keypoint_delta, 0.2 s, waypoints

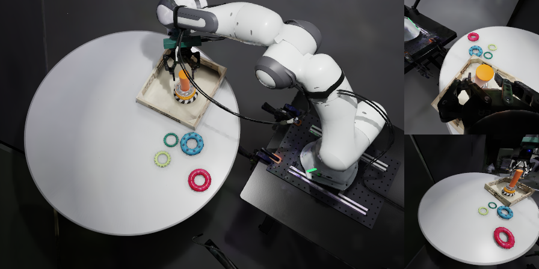R -72 1258 606, 7 71 -71, -100 0 -10, 70. Camera 1419, 0 96 29, 100 0 0

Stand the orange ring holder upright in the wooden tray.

R501496500495500500504500501
